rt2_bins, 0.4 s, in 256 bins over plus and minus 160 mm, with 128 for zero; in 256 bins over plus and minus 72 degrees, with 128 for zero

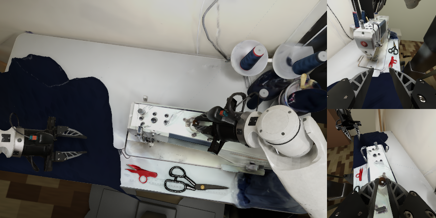R 344 -96 271, 17 65 -74, 97 -26 -1, 18. L 254 231 192, 14 -81 -57, -98 -17 1, 39. Camera 164 -26 985, 28 4 -96, 14 -99 0

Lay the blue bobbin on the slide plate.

0 128 128 135 128 128 128 224 128 128 128 128 128 128 131
